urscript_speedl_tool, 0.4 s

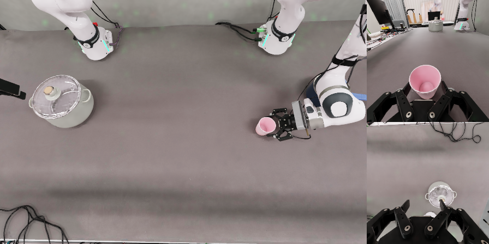R -536 485 265, 4 99 15, -100 5 0, 89. L 358 885 294, -83 56 1, 1 0 100, 88. Camera 935, -4 94 35, 100 4 0

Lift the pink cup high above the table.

speedl(in_tool([0.000, 0.000, 0.000, 0.00, 0.00, 0.00]), a=5) # right
rq_move(0) # right
speedl(in_tool([-0.001, 0.000, 0.006, -0.02, 0.02, 0.00]), a=5) # left
rq_move(1) # left
